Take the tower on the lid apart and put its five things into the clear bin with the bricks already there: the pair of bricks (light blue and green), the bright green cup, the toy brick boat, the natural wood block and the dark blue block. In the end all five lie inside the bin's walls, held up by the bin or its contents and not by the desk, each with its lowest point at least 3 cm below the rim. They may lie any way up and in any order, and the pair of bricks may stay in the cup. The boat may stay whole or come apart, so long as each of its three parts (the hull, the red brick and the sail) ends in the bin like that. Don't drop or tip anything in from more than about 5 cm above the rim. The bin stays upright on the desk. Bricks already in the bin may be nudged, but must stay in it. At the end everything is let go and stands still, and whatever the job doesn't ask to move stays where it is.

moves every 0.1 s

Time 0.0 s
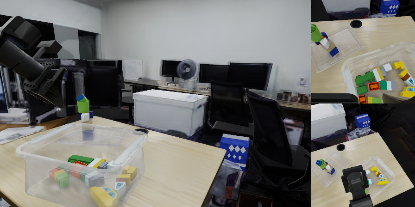C513 R423535391545565561581498441074

R497499510500498500500
R494499519500497500500
R489500538500494500500
R484506553499492501500
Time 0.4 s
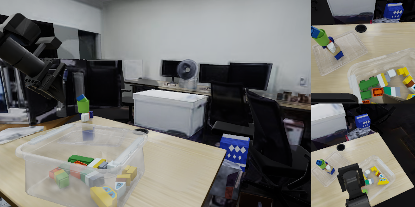C513 R420532399543563565584499446074

R481511564497491501500
R480513568497492501500
R481511572498492501500
R482511572498491501500
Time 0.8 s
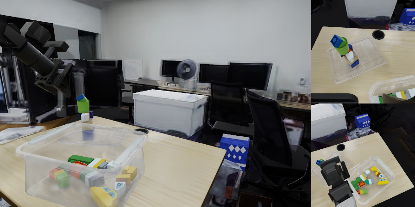C513 R413533422533563570590499457074

R486512572498491500500
R488515571498491500500
R492522562498491500500
R495528553497491500500
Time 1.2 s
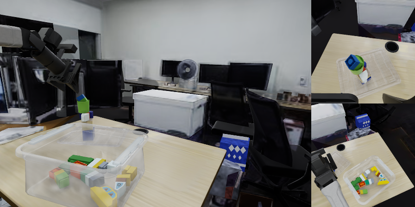C513 R411535445528562573594499465074

R498531538496492500500
R499529529497493500500
R496523517497494500500
R496517511497495500500
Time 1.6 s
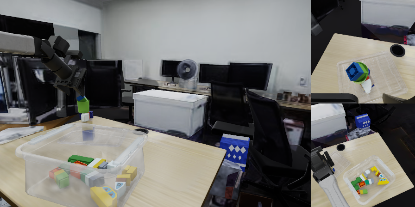C513 R412539452525562574595499469074

R495514507497496500500
R495514506497497500500
R495517504496497501500
R495517504496497501500
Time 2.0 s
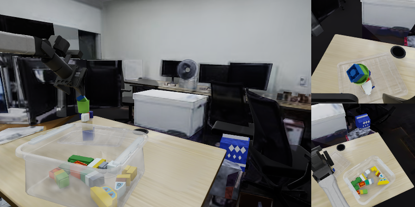C513 R412540453524562575595499470074

R496515504497497501500
R496511502498498500500
R498504500
R499502499
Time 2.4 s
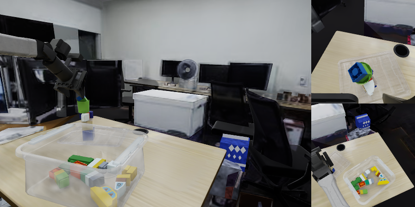C513 R411542454522564574596498472074

hold
hold
R500502498
R500503498
R500503498
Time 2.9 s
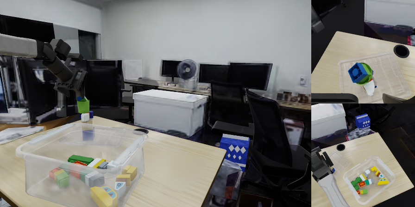C513 R411543454522564574596498472074

R500502498
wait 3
R500498500
R500498500
R500505507
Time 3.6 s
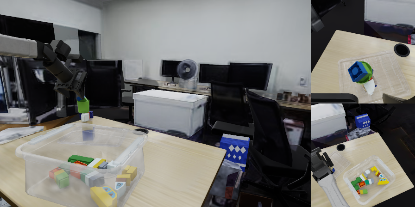C513 R411543454522564574596498472074

R501512515
R503523525
R505533533
R507533534
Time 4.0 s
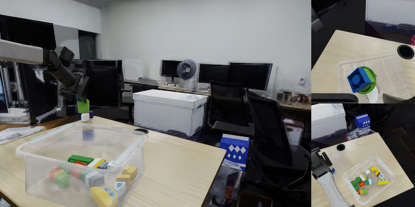C513 R412551461521565573596498473074

R508525532
R507512526
R506504522
R504499516503501500460
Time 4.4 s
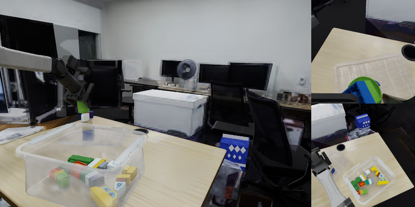C513 R414557467521565573596498473067

R503498512502501500460
R502499508502501500460
R502500506501501501460
R501501505501501501460
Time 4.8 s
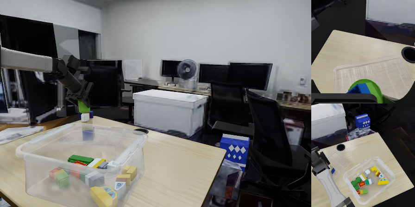C513 R414557468521564573596498473055

R501501506501501501460
R501501505
R501501503
hold
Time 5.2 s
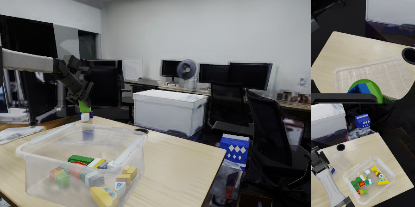C513 R414557469522564574596499473055

hold
hold
R500490499499501500490
R501479499499503500490
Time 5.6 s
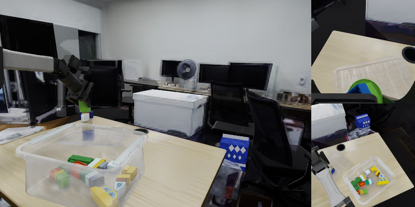C513 R414556469521566572596500472055

R511467484501507499490
R521458470503510498490
R532459446502513498490
R542452429503516498490
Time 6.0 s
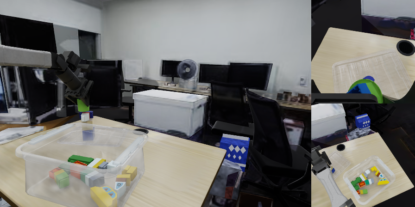C513 R416553460525569568594500466055

R552450421505518497490
R554455420506518496490
R549469419504517496490
R544481420502516497490
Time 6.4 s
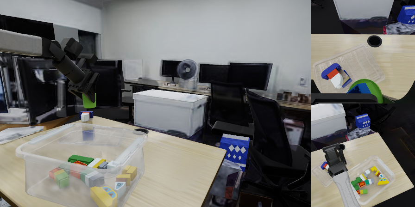C513 R431543439537566566587500451055

R542491420501515498490
R542497421501514498490
R541505422501513497490
R538511425501512497490
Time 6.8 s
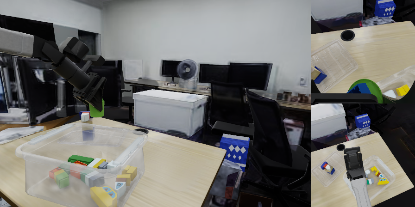C513 R449545412551565556575500433055

R534524430500511498490
R531533434500510498490
R528543442500510498490
R524549448499510499490
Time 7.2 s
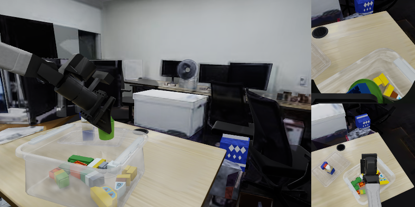C513 R461557394559564549564499424054

R519547462499508499490
R515548472499507500490
R509545482498505502490
R503542485497505504490
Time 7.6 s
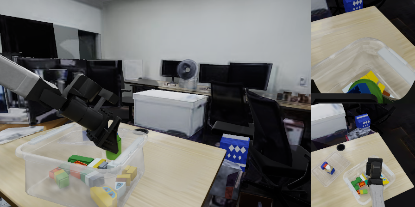C513 R468571387564562545557499418054

R500525488498504502490
R499513489498503501490
R498506488498503500490
R499506489498503500490
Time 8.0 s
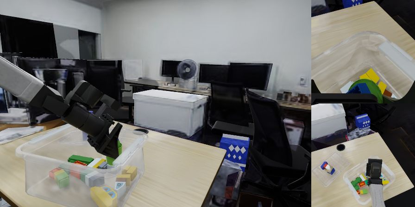C513 R469574387564563544557500418054

R498506489498503500490
R498506489
R498505490
R500501493
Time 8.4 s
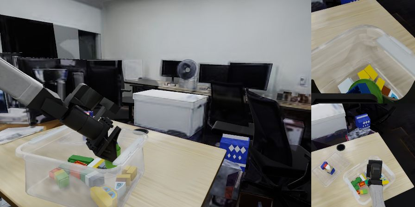C513 R468577385564565542556499417054

R501497496
R501495499
R500496500
R500495500
R500495500
R500495500
R501495500
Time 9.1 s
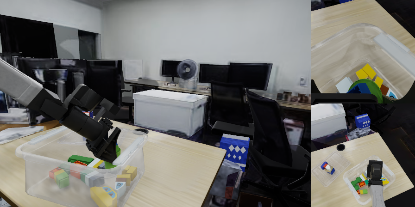C513 R468577384564565541555498416054

R501496500
R500497501
R500498501
hold
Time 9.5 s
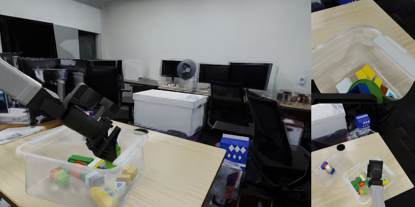C513 R468576384565564541555498416054

hold
hold
R500499501501499500520
R500500501501499500520
R500500501501499500519
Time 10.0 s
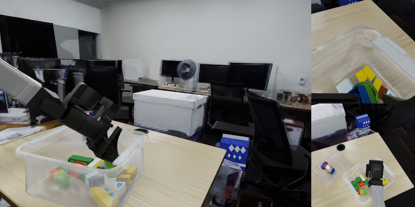C513 R468576384565563541555498416074

hold
R499502500
R499502500
R498502500
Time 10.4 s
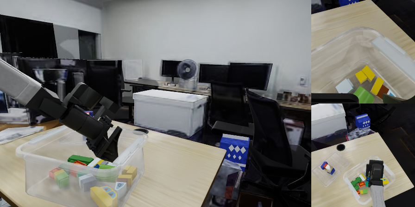C513 R469576384565563541555498416074

R494491501499496501500
R489481501499492501500
R480462511500484499500
R476446524501477497500
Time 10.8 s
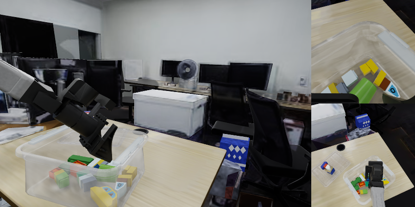C513 R463574383560567543559500419074

R471439541502471496494
R468436556503468494494
R461444566502465495500
R458453566502465496500
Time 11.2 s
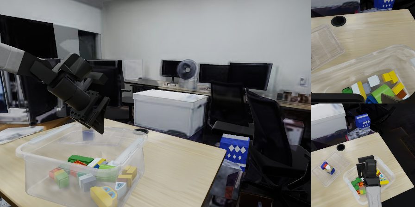C513 R453557394545567559579500439068

R458462567502466496494
R458472569501467498494
R457487572498467499500
R456498573497467500500
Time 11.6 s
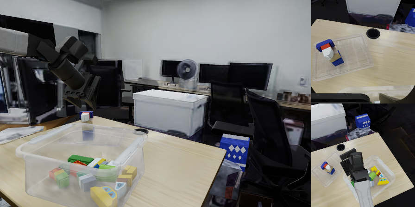C513 R437544418521565573596499474062

R458509573497467500500
R460514573499467499500
R466523566499470499500
R470529559499472499500
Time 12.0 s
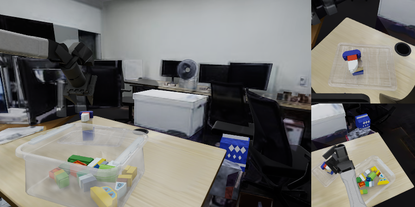C513 R426547439497566575600499505062

R478529545498478499500
R484527535499482499500
R490518522500488499500
R493511515500492499500
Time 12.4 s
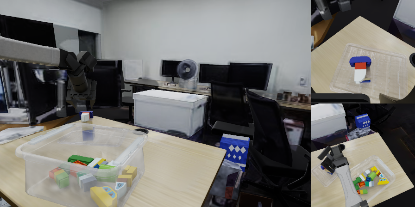C513 R422553447486566574598500520062

R494508511499495499500
R495508510499496499500
R495511509498496500500
R494513509498497500500
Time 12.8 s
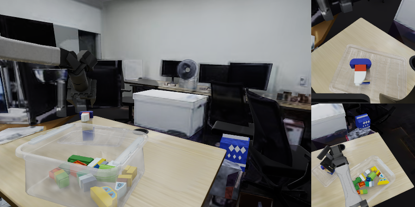C513 R423552448485566574598498521062

R494512507498497500500
R496507505
R500501503
R502498501
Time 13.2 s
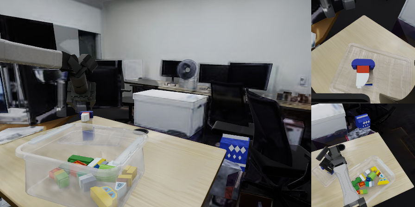C513 R421555450483567572597499524062

R501498500
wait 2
R498505506
R496511513
R493521522500501501500
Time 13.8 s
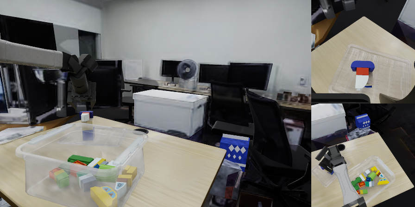C513 R420556453482566573597498525062

R491529527
R492530525498503501500
R495526523498503501500
R499517518499504500500
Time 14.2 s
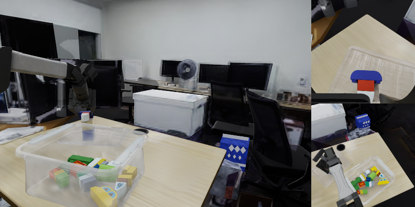C513 R417565461480567572596500527062

R501511515500504499500
R502505509500504499460
R502502506500503499460
R502502503500503500460
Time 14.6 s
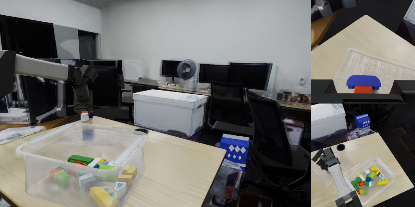C513 R417567463481567572597499526029

R502502502500503500471
R502503502500503500472
R502503501500503500472
R501504500
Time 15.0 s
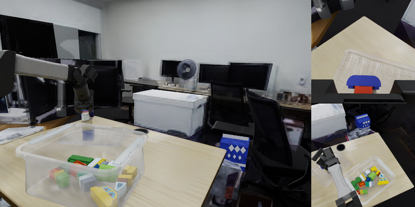C513 R417566464482566573597499525028

R500505499
R499505498
R498505498
R498506498
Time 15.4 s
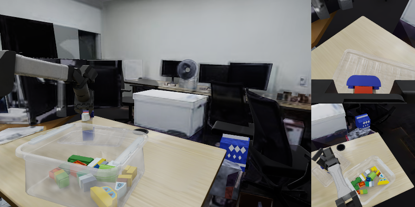C513 R418567464484566573597499523028

R499504498
R499502498
R499502498
R499502498
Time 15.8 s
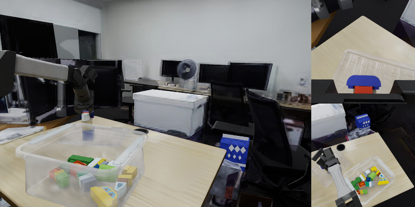C513 R418567464484566573597499523028

R499502498
R499502498
R499502498
R499502498
R499502498
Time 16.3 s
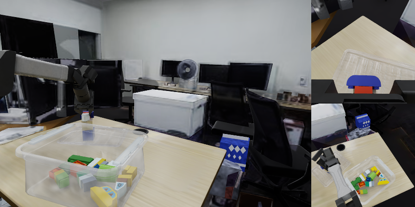C513 R418567464484566573597499523028

R499502498
R499502498
R500490498499502500490
R500479499499504500490
R503462484501509500490
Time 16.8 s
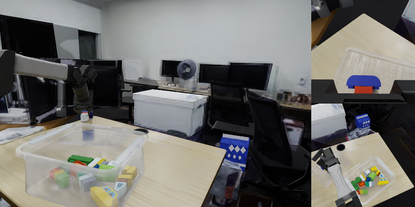C513 R417567462483568571598501522028

R507445473504513499490
R513434454506517498490
R520423444509519497490
R528421437512520495490
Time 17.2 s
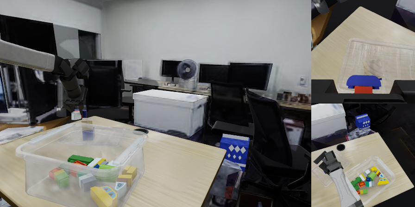C513 R415558445491571570599503510028

R537425434513522495490
R540440431511522495490
R539453430510521496490
R541471431509520496490
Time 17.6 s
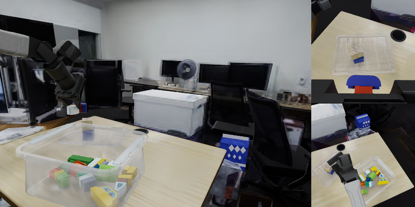C513 R425546421508568573599501488028

R544482433509519495490
R545502441508519495490
R543516449508517495490
R538531462508516496490
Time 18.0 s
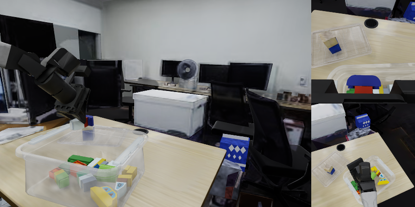C513 R439555400527564572594498466028

R535540472507515497490
R529536485506513498490
R526533494505513498490
R523526501504511499490
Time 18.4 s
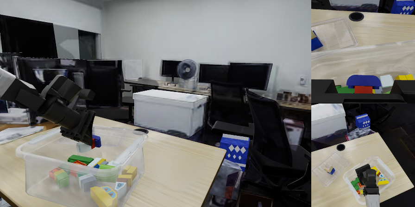C513 R445572395536560571590498456028

R519520502503511500490
R517504502503508499490
R516493502503506498490
R515487503504504497490
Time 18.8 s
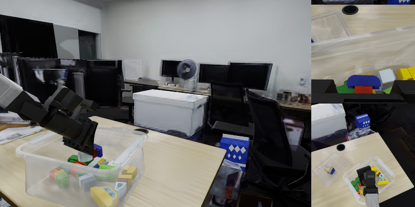C513 R446578394539562568587500451028

R514487504504503496490
R513487504504503497490
R513488503503503497490
R511489503503502497490
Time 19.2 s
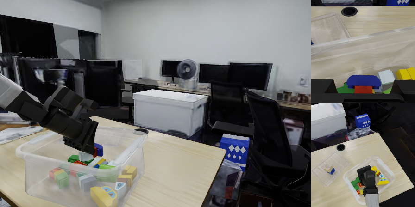C513 R447577395540561569586500450028

R511489503503502497490
R509490503502501498490
R507491503
R505493503
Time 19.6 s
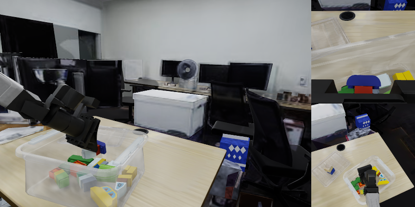C513 R449575395542559569586499449028

R502497501
hold
hold
R499501500500500500528
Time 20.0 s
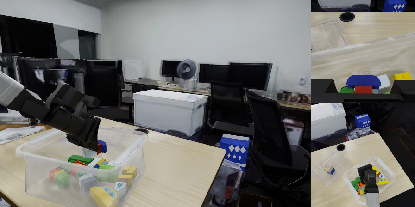C513 R449575395542558569586499448028

R500500500500500500528
R500500500500500500526
R500500500500500500505
hold
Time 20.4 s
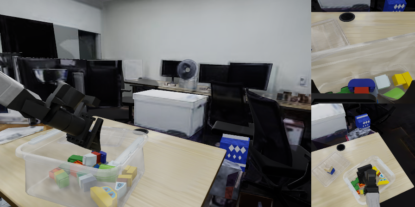C513 R449575395542558569586499448055

hold
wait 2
R497489499499497500500
R494478498499494500500
R490454505499488498506
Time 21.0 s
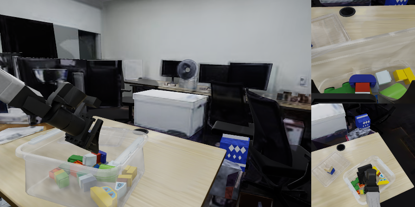C513 R448575394539563567586501449055

R487430515501482496506
R483413534503476493509
R479409548505473491500
R467433565503471493508
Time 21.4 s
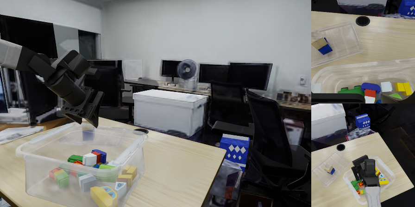C513 R445554399527566570593501463067

R460461575501471496500
R458502578497472499505
R459527575495474501500
R462539570494474501500
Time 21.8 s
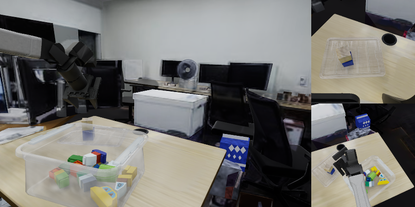C513 R433548428506567574600498494073

R464540568495474501500
R468535560497476500500
R471532554499478499500
R476524540500482499500
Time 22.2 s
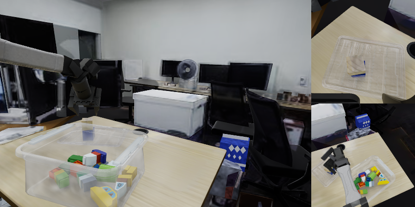C513 R426561447490571570599499515073

R481519530500485500500
R485510517500489500500
R488504511502492500500
R488501506502494500500
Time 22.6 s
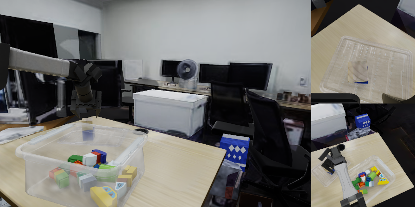C513 R425565452485571568598499522073

R488500505501495500500
R488501505501495500500
R489500505501495500500
R490500505501496500500
